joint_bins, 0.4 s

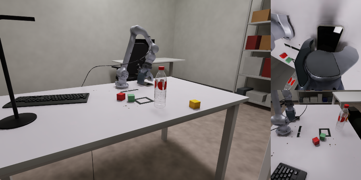R joints 86 109 -55 59 -5 -9, 29 176 17, 5 -39 -92, -11 91 -40, 101. Camera 1114 -517 334, -83 48 -28, 50 87 0

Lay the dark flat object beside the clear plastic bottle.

129 130 130 124 128 127 238
